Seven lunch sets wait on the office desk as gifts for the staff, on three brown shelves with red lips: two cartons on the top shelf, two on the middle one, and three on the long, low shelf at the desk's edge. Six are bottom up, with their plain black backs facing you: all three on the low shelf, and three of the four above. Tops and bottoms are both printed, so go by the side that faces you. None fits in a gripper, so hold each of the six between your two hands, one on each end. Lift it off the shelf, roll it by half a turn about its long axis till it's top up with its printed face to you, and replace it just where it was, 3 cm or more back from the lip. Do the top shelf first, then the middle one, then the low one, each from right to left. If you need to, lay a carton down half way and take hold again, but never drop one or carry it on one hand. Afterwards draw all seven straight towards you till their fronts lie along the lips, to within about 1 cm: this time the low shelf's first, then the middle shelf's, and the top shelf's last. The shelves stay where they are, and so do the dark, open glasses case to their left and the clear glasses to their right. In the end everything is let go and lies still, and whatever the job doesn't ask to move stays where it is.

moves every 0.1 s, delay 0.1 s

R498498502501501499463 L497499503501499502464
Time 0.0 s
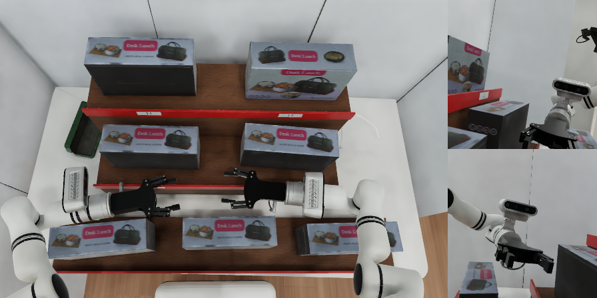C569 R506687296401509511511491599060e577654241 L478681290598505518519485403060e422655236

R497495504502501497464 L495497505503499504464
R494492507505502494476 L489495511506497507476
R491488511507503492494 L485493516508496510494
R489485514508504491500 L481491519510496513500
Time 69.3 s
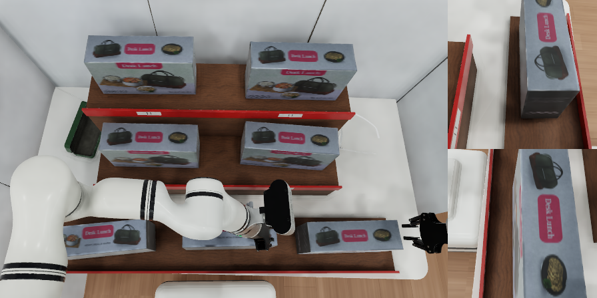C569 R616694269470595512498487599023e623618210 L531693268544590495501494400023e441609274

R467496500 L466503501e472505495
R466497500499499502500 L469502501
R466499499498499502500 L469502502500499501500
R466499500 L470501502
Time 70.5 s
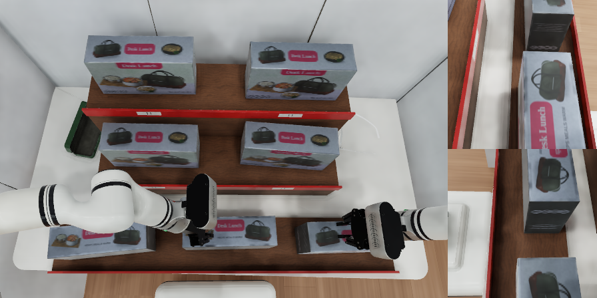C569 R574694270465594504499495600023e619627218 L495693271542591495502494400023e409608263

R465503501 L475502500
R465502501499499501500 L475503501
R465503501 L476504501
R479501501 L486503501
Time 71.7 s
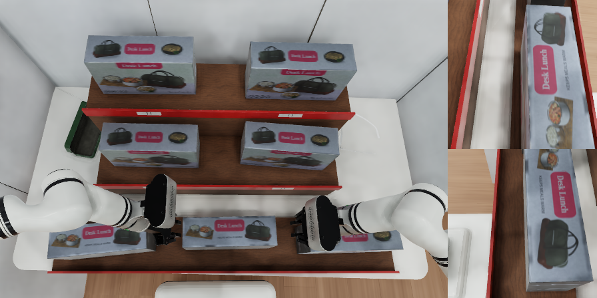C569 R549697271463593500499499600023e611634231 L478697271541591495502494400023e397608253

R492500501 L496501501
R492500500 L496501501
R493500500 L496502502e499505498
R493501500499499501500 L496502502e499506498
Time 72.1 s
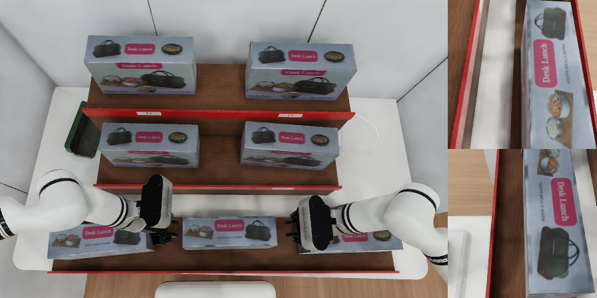C569 R546697271463593500499499600023e610635233 L476697272541591495502494400024e396608252

R494500501 L497502499
R497500500
hold
hold
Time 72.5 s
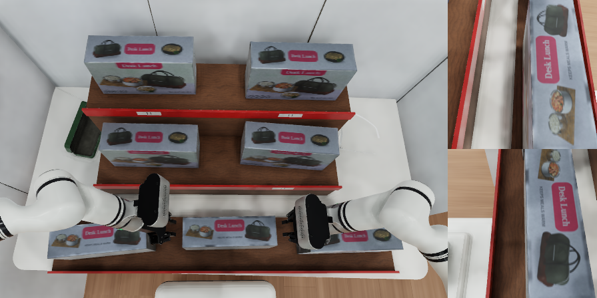C569 R545698271462593499498500600023e609636233 L475698272541591495502494400024e395610251

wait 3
R499505500 L501505500
R500511500 L501511499
R501522501 L500522498499501500500
R501530501 L500530498
R500532500 L501532498
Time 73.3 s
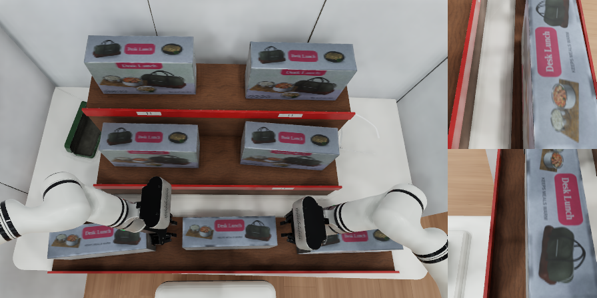C569 R545706272462593499497500600023e608639231 L475706271541591494501493400024e396614251

R499531500 L501532497
R496524500 L504525498
R494517499 L507518498
R491510500 L511510500
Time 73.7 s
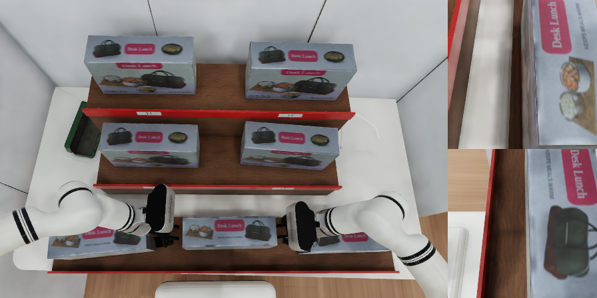C569 R544715271462593499498500600023e605643229 L475716271541591494501493400024e398621250

R490505500 L513505500
R481497499501500503500 L521497501501500497500
R473491498501499506500 L527491499501500494500e505511499
R476489498500498507500 L524488499501500494500e503509498
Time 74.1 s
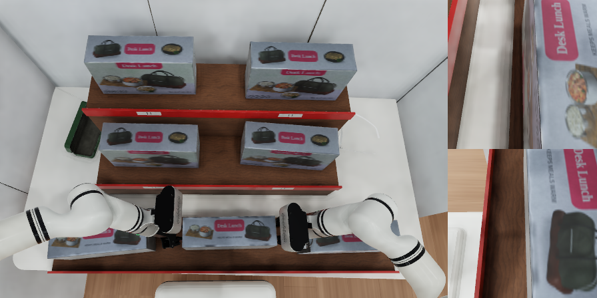C569 R541718271463593500499500600023e603645229 L479718271540591494501493400024e401623252

R478487498500498507500 L522487499500500494500
R479480498500499510500 L521480500500500490500
R479474499500499514500 L520474501501500486500
R479468499500499519500 L518468502501498482500
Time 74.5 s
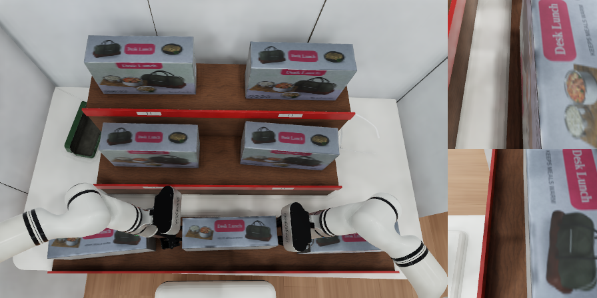C569 R541715271460592499498500600023e604645228 L479716270543590494500493400024e399624249

R480465500499500521500 L518463503501497479500
R480463501499501522500 L516461504500496478500
R480461501499500523500 L513461504500497478500
R480460501499500524500 L512461502499497478500
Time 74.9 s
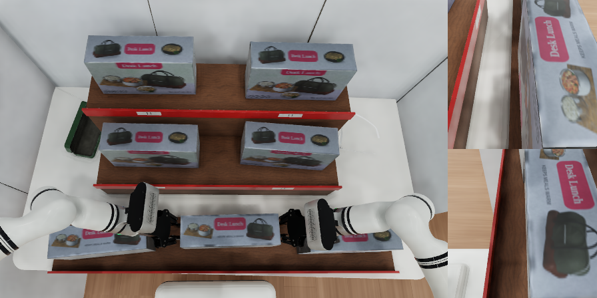C569 R541705272441581499498499600023e607643223 L479705271562578495499495400024e392624239

R481459500499500523500 L511461501498498479500
R482459500499500522500 L511461501498498479500
R484461500499499522500 L511460500499499478500e504519484
R485461500499499522500 L510460500499499478500e507520487
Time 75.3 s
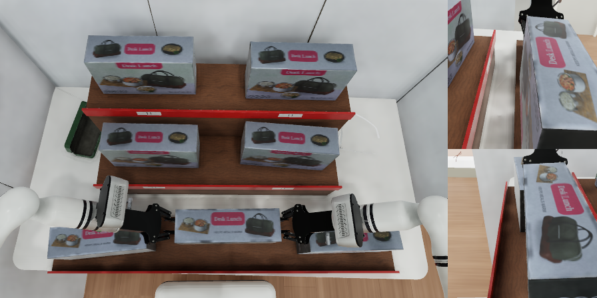C569 R539693273422563500499499600023e608643220 L477693273579561496500495400024e390628230

R486461500499499521500 L509461500499500479500
R486461501499499521500 L507462501499500479500
R487462501499499521500 L506462501500500479500
R487463501500499520500 L505463501500500480500
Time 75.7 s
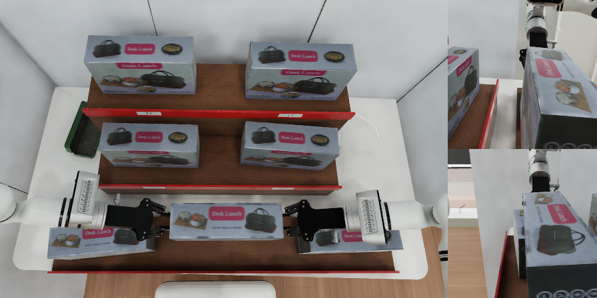C569 R537681274409541500500500600023e607644221 L476681274592540497500494400024e392634227

R488464501500499519500 L504463501500501480500
R489464501500499519500 L503464501500501481500
R490465501500498520500 L503465501501501481500
R490468501500498518500 L503468501501501483500e514515506
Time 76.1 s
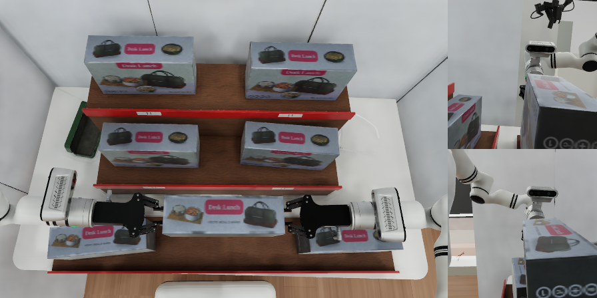C569 R534668275401513501501500600023e604646224 L475667275599513498499494400023e396638228

R491470501500499516500 L503471501500500484500e514515506
R493481500501499510500 L504483499500501490500
R495492499501498504500 L505493498501502496500
R496496499 L505495498
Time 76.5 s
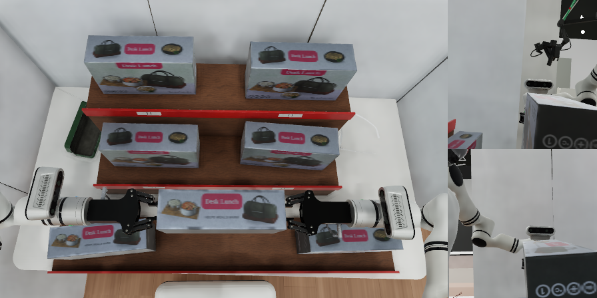C569 R533661276400500501501500600023e601648226 L474661276600500499499493400023e399642229

R496496498 L505496498
R496497498 L506496497
R496497498 L506496497
R496497498 L506496497
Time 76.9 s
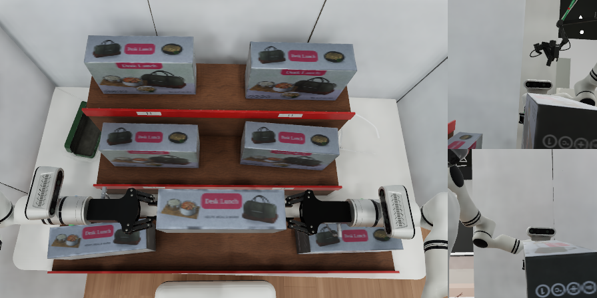C569 R533661276400500501501500600023e601647226 L474661276600500499499494400023e398641229

R496497498 L506496498
R496497498479499500500 L505496498478502498500
R496497498456499499500 L505496498456502498500
R496497499452498499500 L505496498451502498500
R496497499453498499500 L506496497452502498500
R496497498452498499500 L506496497452502498500e501501499
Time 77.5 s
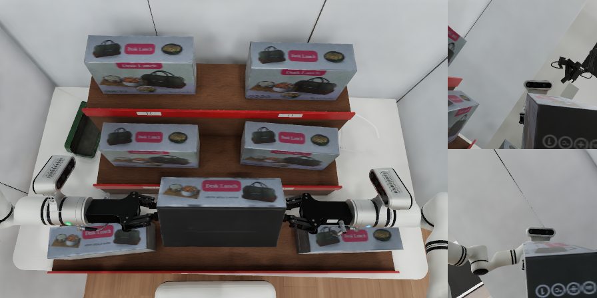C569 R533661276400500501501567574023e603646226 L474661276600500500500428431023e397639230

R496497498452498499500 L505496498452502497500e502503500
R496497498452498499500 L506496497452502497500
R496497498452498499500e499500502 L506496497451502497500
R496497499453498499500e498501502 L505495498452502498500
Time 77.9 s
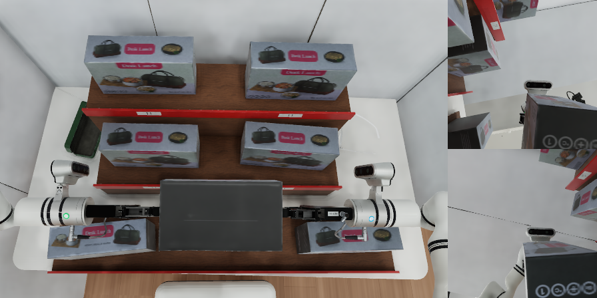C569 R533661276400500501500600505023e605644227 L474661276600500499500400501023e396638230

R495497498453498499500 L505495498452502498500
R495497498452499499500 L505495498451502497500e500500501
R496497498452498499500 L506495498451502497500e502502501
R497497498452498499500 L506495497452502497500
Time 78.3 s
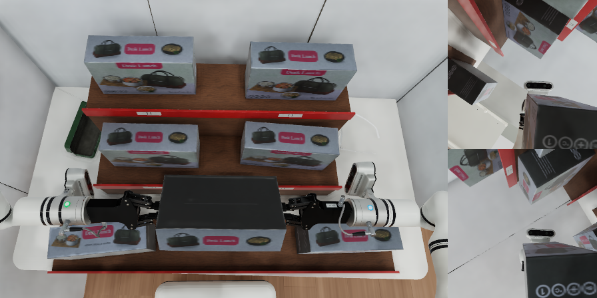C569 R533661276400500502499576435023e606643227 L474661277600501499501429571023e394635231

R496497498452498499500 L506495497452502497500
R496497498452498499500e499500501 L505495498452502497500
R496496498452498499500e499501501 L505494498452502497500
R495498497474499496500 L506496498473501502500e496495499
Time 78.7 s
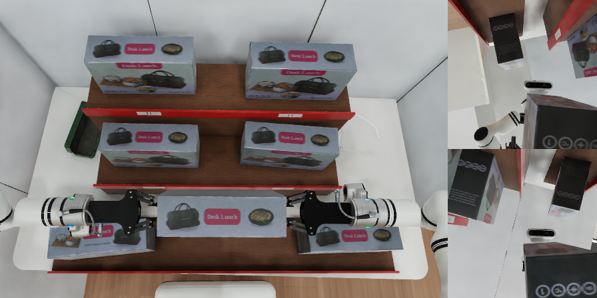C569 R533661276400500501499517402023e608641227 L474661276600500499501489599023e393633231

R495500496497499493500 L507498497495502507500e494493494
R496503495502498488500 L507502496501502511500
R496505495502498485500 L508505495500503514500
R495506494502498484500 L509504494500503515500
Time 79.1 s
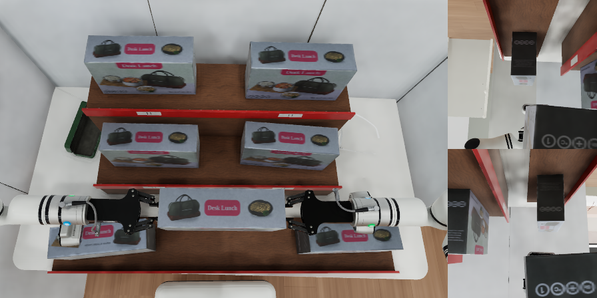C569 R534664276402519502498503400022e613636224 L474665276598519499500504600023e389626229

R495506493502499484500 L510504494500503515500
R494504494502498485500 L512503494500503514500
R493504494501498485500 L513503494500502514500
R492504494501498485500 L513503494500502514500
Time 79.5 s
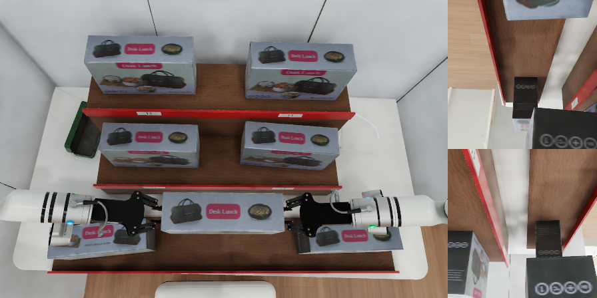C569 R535670275410542503498503400022e618628221 L474670275591542498500504600023e385615230

R491503494502498486500 L514504495500503514500
R490504495502498486500e504484509 L515505495499502514500e502479515
R490505496502499486500e502485513 L515506496499502514500e505480517
R489507496502498486500 L515509496501502514500
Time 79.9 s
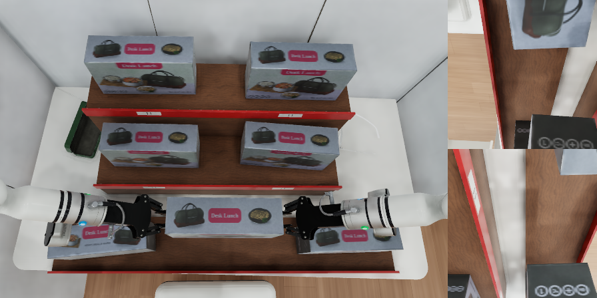C569 R536678273427568503498502400022e621619225 L475678274574567496500506600023e386603236

R489509497502498486500 L516511498501501514500
R488514498503499486500 L518515500501501513500
R488517500504498487500 L519518502502501513500
R488520500503498490500 L521521501503501510500
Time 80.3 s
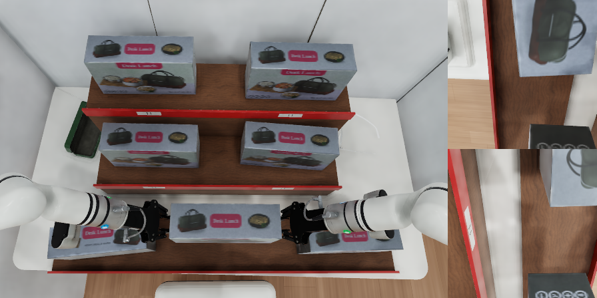C569 R538687272446584502499502400022e620614232 L475687272556582496499506600023e391596245

R487523499503498493500 L523523501503502507500
R485524498502498497500 L523525500502501503500
R484524498502497500500 L524524500502502500500e515524518
R483522498501498503500e491525500 L523522500e509530510
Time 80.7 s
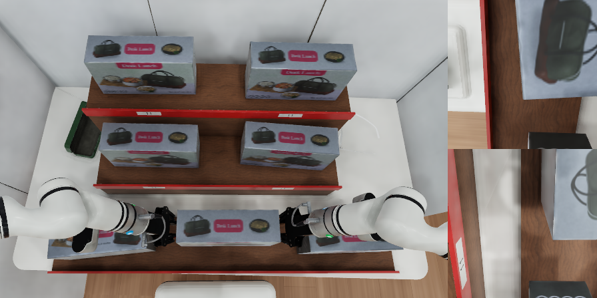C569 R540702271461592503501504400022e616617238 L478702271542591497499504600023e400598256

R481518498501499505500e493524497 L522519499501500496500
R480512496500500505500 L522512499501500496500
R480508499500500505500 L523507502501500495500
R480505500501500506500 L522505503501500494500e501522498
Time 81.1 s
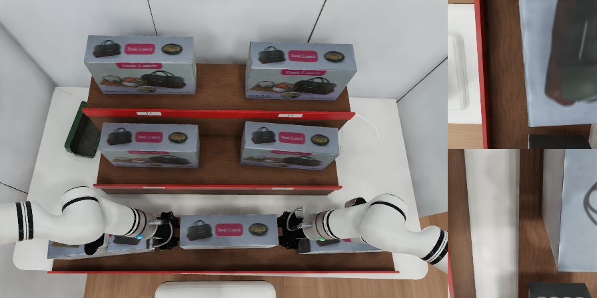C569 R541710271463593502502503400022e614623238 L478711270540592497499504600023e402606258

R479503500501500506500 L522503502501500493500e499523495
R478501500500499506500 L522501501501499494500
R478498500501499506500 L521498502501499494500
R477497500501500507500 L521497502501500494500
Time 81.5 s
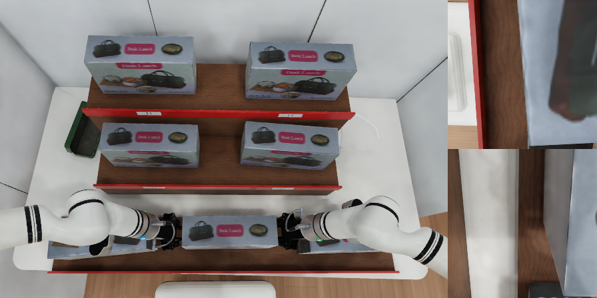C569 R541715271463593502502503400022e613626237 L479715270540592497499504600023e402612257

R477497500501500507500 L521497502501500494500
R478497500500500506500 L522497502501500494500e501513498
R479496500500499506500 L522497503501499494500e501513497
R478495501501499506500 L521495502501499494500
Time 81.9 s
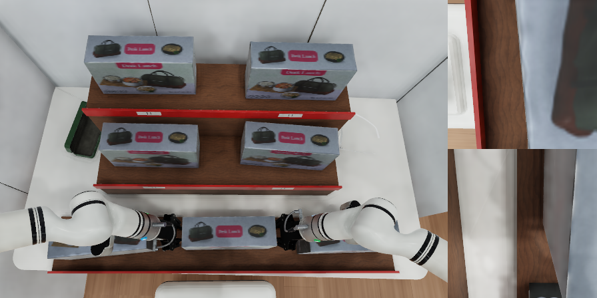C569 R541717270463593502502503400022e613627237 L478718270540592497499504600023e402615257

R479494500501500506500 L522492502501500493500
R479492500501500506500 L522491502501500493500
R479492500501500506500 L522491502501499494500
R479492500501499506500 L522491502501499494500
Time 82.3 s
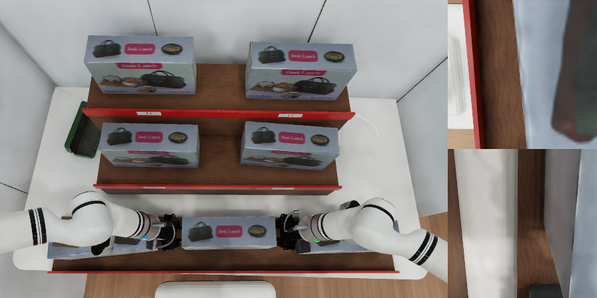C569 R541718271463593503502503400022e613627237 L478719270540592497499503600023e402616256

R479492500501499506500 L522491502501500494500
R479492500500500506500 L522491502501500494500
R479492500500500506500 L522491502501500494500
R479492500501500506500 L522491502501500494500
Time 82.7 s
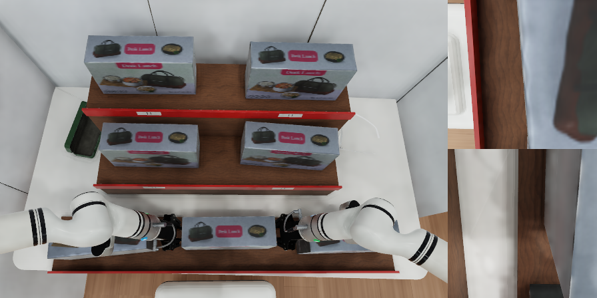C569 R541718271463593503502503400022e613627237 L478719270540592497499503600023e402616256

R479492500501500506500 L522491502501500494500
R492496502498500503500 L509496503498500496500
R506501504496500499500 L496501503496500499500
R510496504 L491496503497498500500
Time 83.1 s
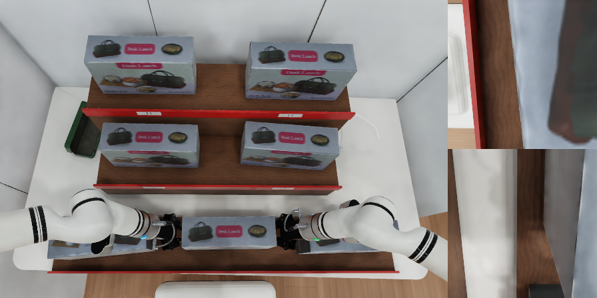C569 R541718271463593500502500400023e613626238 L478719270541591494500506600023e401615256

R513492504 L485492502
R514484503 L485485501
R511477502499501499500 L488479499501498500500
R508471503 L489473500e485483486
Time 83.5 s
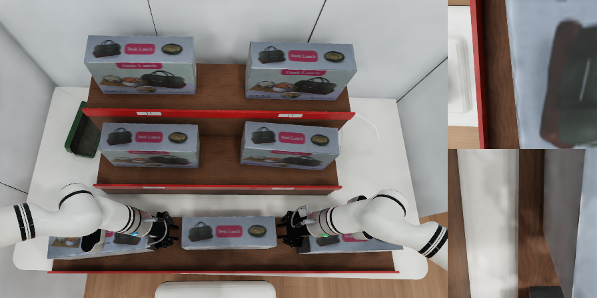C569 R545713271463593499501500400023e614622238 L474714270541591494499507600023e399611254

R506468503500500498500 L486470501502498500500e485481484
R501469503499499498500 L482471499502498501500
R497470503 L479473498502498501500
R487474503499499500500 L474477498502498502500
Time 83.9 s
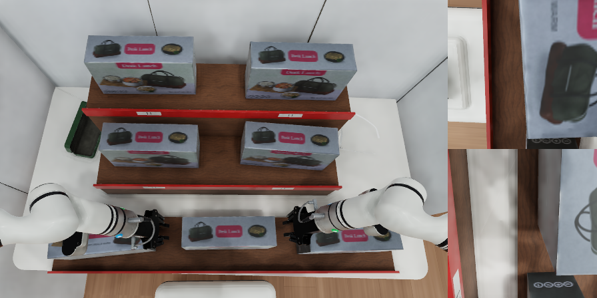C569 R546701272464593497501498400023e616615241 L469702270541591498497504600023e393603248

R481479501499499501500 L471480497502498502500
R473485501499498502500e487504516 L469485497502499503500
R468489500499498502500e483508519 L467489496502498503500
R465493500499498502500 L467492496502498503500
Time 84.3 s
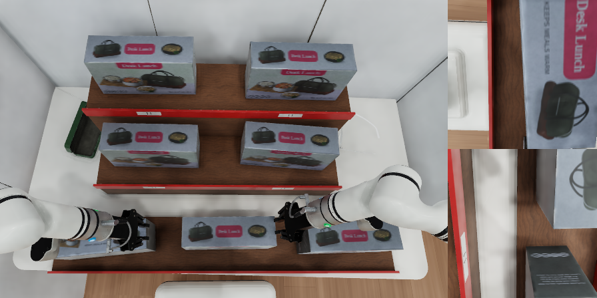C569 R535693272462592495502495400023e611613248 L456694269538592502497500600023e387592238

R465495500499498502500 L467494496501498503500
R466497499499499502500 L469495497501498503500e494492476
R465498499499499502500 L469497496501498503500e495493476
R465499499499498502500 L468499494501498503500
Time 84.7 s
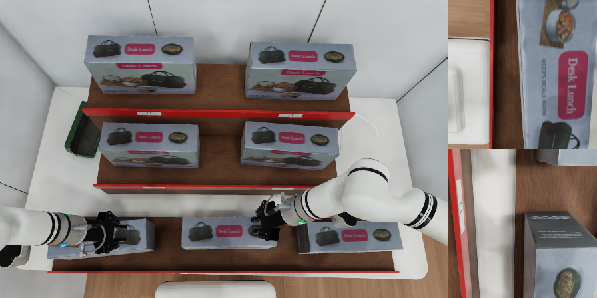C569 R523692273460591493503494400023e604616255 L445691268535593504496497600023e385588230

R464499499499498502500 L468499495501497503500
R464500499499499502500 L469499496502498502500
R464500499499499502500 L469500496502498502500
R465501499 L468501496501497503500
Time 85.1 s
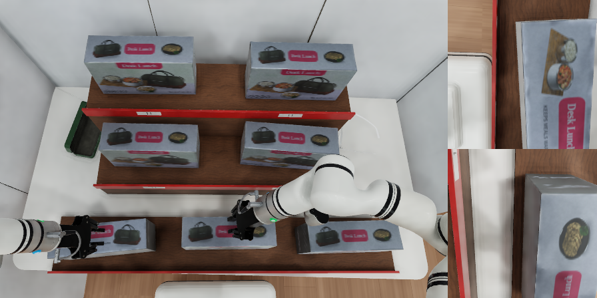C569 R507692273457590490505491400023e592619263 L431691266532595507495494600023e384583221

R465501499499498501500 L469501496501498503500
R465502499e469510508 L469501496502498502500
R464502498499499502500e469511506 L469502495502497502500e499499483
R464503497 L469503495501497502500e499502484
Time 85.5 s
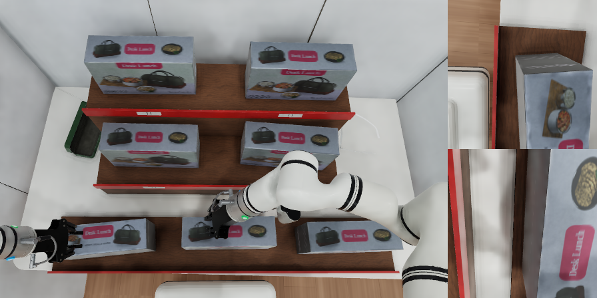C569 R494693273457589489506490401023e581621267 L420692265529595510494491599023e384581215

R465504499499499501500 L470504493501498502500
R465504498498498501500 L472505494
R465505497 L471506495501498501500
R479502497 L484503497
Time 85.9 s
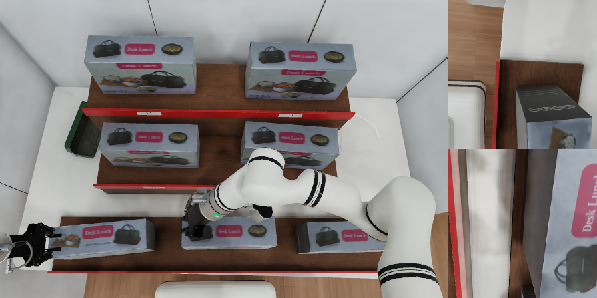C569 R478695273455588486507488401023e568623269 L405693263526596513494489599023e383582210

R482502498 L487504496500498501500
R480504501499500500500 L484504497
R478503498 L482505497501499501500
R487501498 L491503499
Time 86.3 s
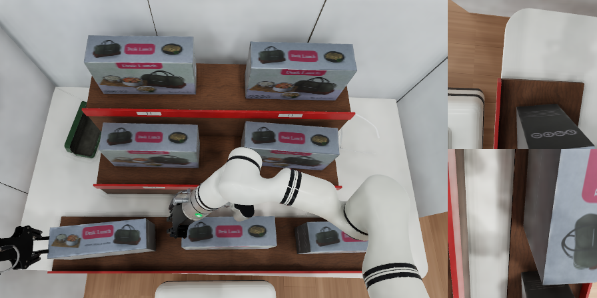C569 R472696273455588485508487401023e561623269 L400695262525596513493488599023e383583208

R489501499 L493503499
R489502501 L491503499501499501500
R488501500 L491504498
R491501500 L493503499
